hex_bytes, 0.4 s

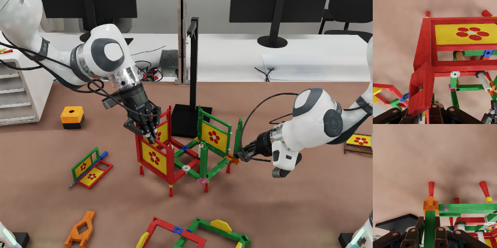R 180 706 807, -52 71 47, -67 0 -74, 16. L -96 616 769, 37 87 -34, 68 0 74, 7. Camera 817, 0 59 81, 100 -1 0

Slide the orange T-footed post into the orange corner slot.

7E280481E800800800FF8800800800800800800FFF
